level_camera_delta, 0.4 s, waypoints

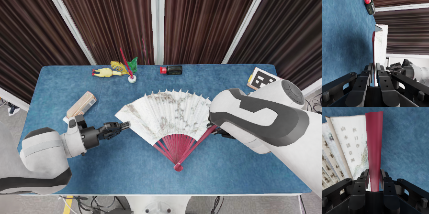R 197 682 201, -31 95 2, 64 22 -73, 21. L -139 670 208, 89 21 41, 20 -98 7, 7. Camera 779, -1 92 39, 100 1 0

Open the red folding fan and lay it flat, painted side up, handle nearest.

R524500464498526499479 L485497477501487501493
